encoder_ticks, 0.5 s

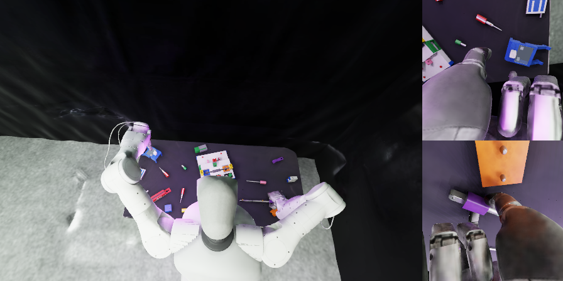R joints 123 -48 -97 113 -87 -39 -32, 299 -361 11, -1 -2 -100, -99 14 0, 19, tips -37 -81 197, -34 -107 196, -18 -75 99, 1 -78 91, 19 -87 80. L joints 145 -35 -86 71 -46 33 -2, 504 444 258, -32 3 -95, 83 50 -27, 49, tips -48 68 199, -48 128 200, -17 75 101, 3 76 93, 21 82 84. Camera -86 36 1324, 53 2 -85, 8 -100 2
3449,1501,939,3339,1055,1599,1684,19,-37,-81,197,-34,-107,196,-18,-75,99,1,-78,91,19,-87,80,3699,1651,1072,2857,1525,2418,2020,49,-48,68,199,-48,128,200,-17,75,101,3,76,93,21,82,84

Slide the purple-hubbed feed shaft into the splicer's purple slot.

3513,1503,900,3373,1062,1609,1695,9,-37,-81,197,-34,-107,196,-18,-75,99,1,-78,91,19,-87,80,3699,1651,1072,2857,1525,2418,2020,50,-48,68,199,-48,128,200,-17,75,101,3,76,93,21,82,84
